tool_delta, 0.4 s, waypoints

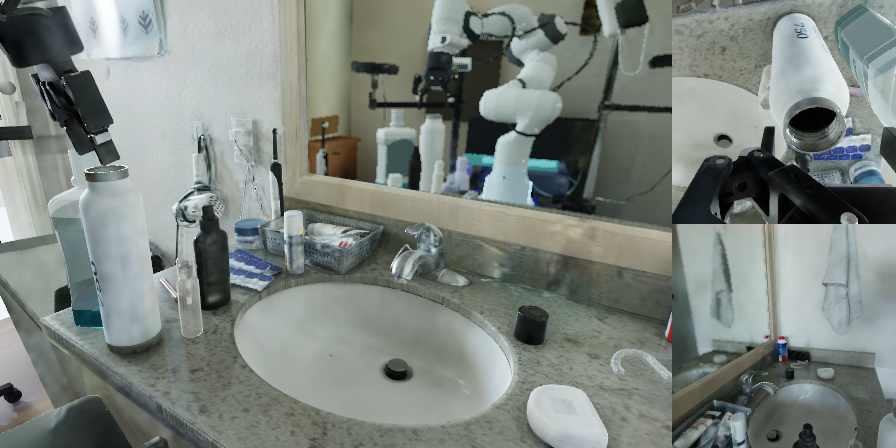R -296 96 536, 18 96 20, -72 -1 70, 78. Camera 363, 0 33 94, 100 0 0

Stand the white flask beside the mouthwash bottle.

R486495463501501499499
